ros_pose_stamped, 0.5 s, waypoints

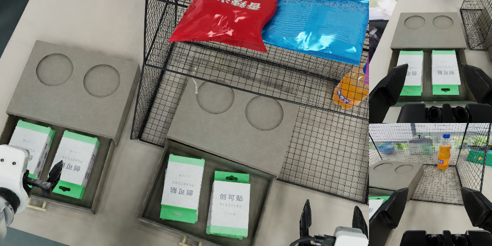R 276 -199 127, 96 12 -23, 12 -99 -2, 81. L 229 336 132, 81 1 -58, 1 -100 0, 81. Camera 73 16 934, 34 9 -94, 26 -97 0
right_pose: {position: {x: 0.2757, y: -0.1989, z: 0.1268}, orientation: {x: -0.784, y: -0.041, z: -0.618, w: 0.047}}
right_gripper: {position: 0.0813}
left_pose: {position: {x: 0.2289, y: 0.3356, z: 0.1318}, orientation: {x: -0.890, y: -0.002, z: -0.457, w: 0.003}}
left_gripper: {position: 0.0813}

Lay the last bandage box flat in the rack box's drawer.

right_pose: {position: {x: 0.2806, y: -0.2172, z: 0.1366}, orientation: {x: -0.774, y: -0.045, z: -0.631, w: 0.032}}
right_gripper: {position: 0.0820}
left_pose: {position: {x: 0.2292, y: 0.3353, z: 0.1328}, orientation: {x: -0.891, y: -0.002, z: -0.455, w: 0.004}}
left_gripper: {position: 0.0820}
